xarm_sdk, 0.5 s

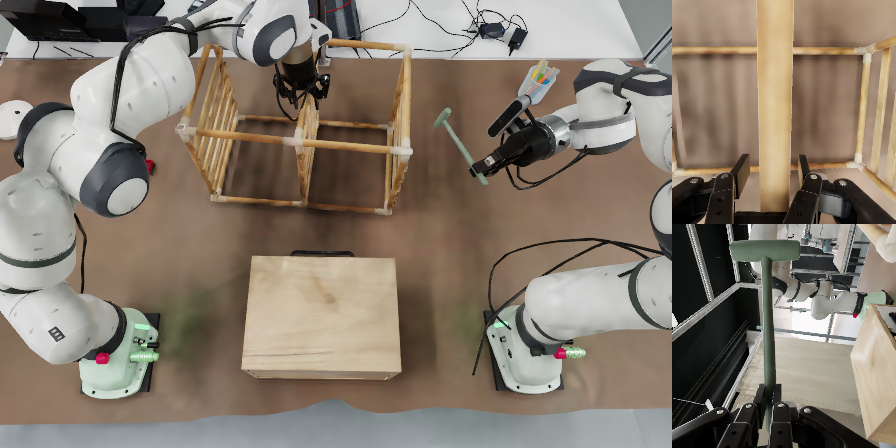R 247 -314 439, -48 86 15, 4 19 -98, 12. L 541 39 287, -2 -10 -99, -9 -99 10, 51. Camera -205 -8 1160, 42 -2 -91, -2 -100 2
right.set_servo_cartesian([247.1, -313.8, 438.8, -81.4, -7.1, 27.9])
right.set_gripper_position(113)
left.set_servo_cartesian([540.6, 38.9, 286.9, 174.1, 0.6, -5.4])
left.set_gripper_position(495)

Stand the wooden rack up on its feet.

right.set_gripper_position(1)
left.set_servo_cartesian([546.4, 30.8, 283.2, 173.3, -0.2, -6.0])
left.set_gripper_position(2)
